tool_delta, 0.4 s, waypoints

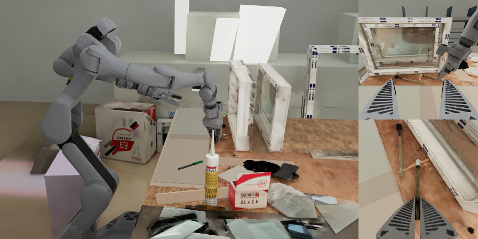R 200 808 1889, 17 93 32, 87 1 -50, 9. L -2 633 2035, 93 35 -9, -10 1 -99, 119. Camera 840, 0 34 94, 100 0 0

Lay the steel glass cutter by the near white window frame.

R502501512500500499493
